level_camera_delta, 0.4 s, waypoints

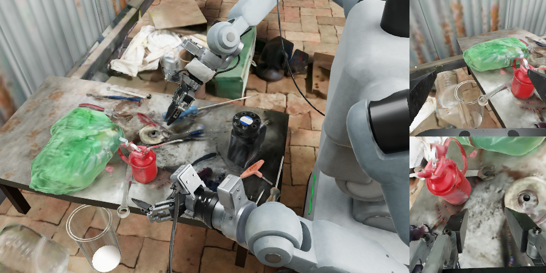R -111 752 787, -56 72 -41, -24 34 91, 45. L -120 613 445, -81 26 53, 56 4 83, 101. Camera 859, 0 72 69, 100 0 0

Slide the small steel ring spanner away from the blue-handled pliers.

R464502540496513500493
